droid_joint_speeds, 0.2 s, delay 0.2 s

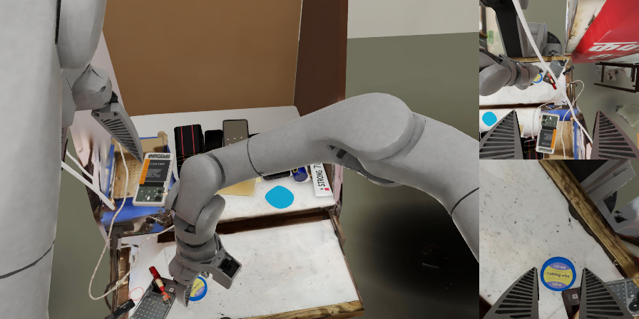R joints 8 7 -120 -77 -43 46 32, 389 148 17, 8 11 -99, -82 57 0, 70. L joints -72 -16 -162 -85 26 -72 48, 430 265 403, -2 -3 -100, -4 100 -3, 119. Camera -64 49 906, 69 -2 -73, -5 -100 -2

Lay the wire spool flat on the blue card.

[0.00, 0.01, 0.00, 0.00, 0.00, 0.00, 0.03, 0.49, 0.00, 0.00, 0.00, 0.00, 0.00, 0.00, 0.00, 0.01]
